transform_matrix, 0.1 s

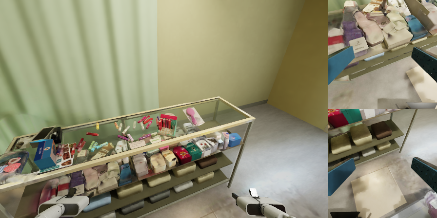R 520 -419 -118, 73 0 -69, -2 -100 -2, 94. L 521 413 -106, 75 0 -66, 1 -100 0, 94. Base. Camera 52 0 675, 86 -1 -50, 0 -100 1
right matrix: 0.685 -0.017 0.728 0.520 -0.028 -1.000 0.002 -0.419 0.728 -0.022 -0.685 -0.118; gripper: 0.094
left matrix: 0.664 0.005 0.748 0.521 0.006 -1.000 0.002 0.413 0.748 0.003 -0.664 -0.106; gripper: 0.094
base: 0.000 0.000 0.000

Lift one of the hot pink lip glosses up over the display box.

right matrix: 0.685 -0.018 0.728 0.520 -0.028 -1.000 0.002 -0.419 0.728 -0.022 -0.686 -0.104
left matrix: 0.664 0.005 0.748 0.521 0.006 -1.000 0.002 0.413 0.748 0.003 -0.664 -0.093
